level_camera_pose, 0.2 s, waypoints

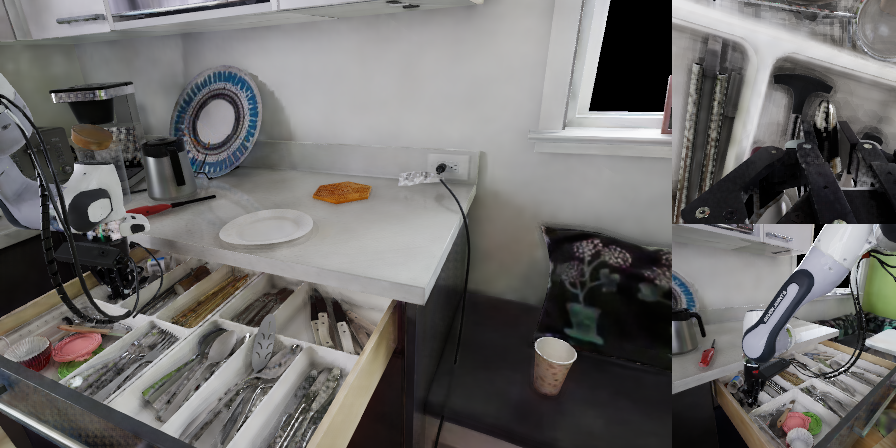R -571 533 860, -10 99 2, -98 -10 17, 21. Camera 402, -2 39 92, 100 6 0
R357633465490599502402490517021

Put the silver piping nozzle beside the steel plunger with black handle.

R356635466488599502402487518000
